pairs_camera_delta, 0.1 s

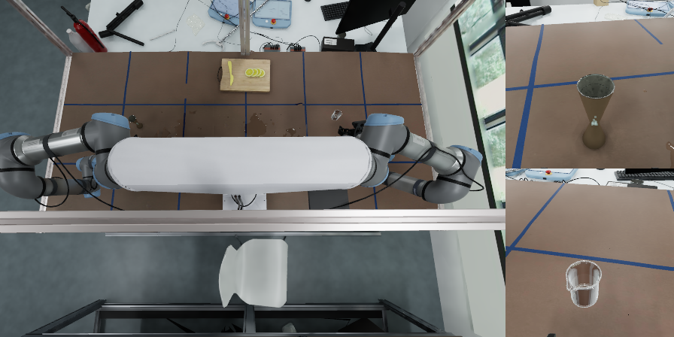R 581 -261 1611, -12 -55 83, 99 -13 6, 88. L -744 -206 1578, 12 -60 79, 99 16 -2, 88. Camera 1596, 1 -22 -97

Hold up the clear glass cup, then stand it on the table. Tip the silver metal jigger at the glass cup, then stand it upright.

R: position x=-21 y=-8 z=+21 rotation rx=+6.5 ry=-0.2 rz=-1.6 | L: position x=+16 y=+0 z=+19 rotation rx=+7.3 ry=+1.5 rz=+0.7
